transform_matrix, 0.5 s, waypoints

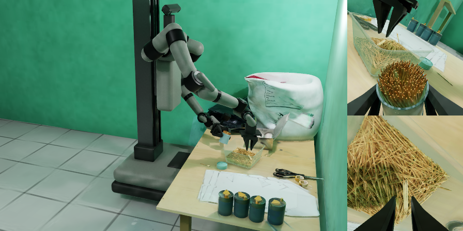R 497 -77 71, 0 0 -100, 92 40 0, 19. L 350 34 68, 56 -83 -5, -75 -53 40, 48. Base. Camera 687 -1746 848, -32 88 -34, 94 34 0
right matrix: -0.401 0.916 -0.004 0.497 0.916 0.401 0.003 -0.077 0.004 -0.002 -1.000 0.071; gripper: 0.019
left matrix: 0.354 -0.748 0.562 0.350 0.189 -0.531 -0.826 0.034 0.916 0.399 -0.047 0.068; gripper: 0.048
base: 0.000 0.000 0.000

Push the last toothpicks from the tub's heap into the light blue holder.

right matrix: -0.415 0.910 -0.006 0.498 0.910 0.415 -0.001 -0.078 0.002 -0.006 -1.000 0.056; gripper: 0.020
left matrix: 0.355 -0.747 0.562 0.350 0.189 -0.531 -0.826 0.034 0.916 0.399 -0.047 0.068; gripper: 0.041
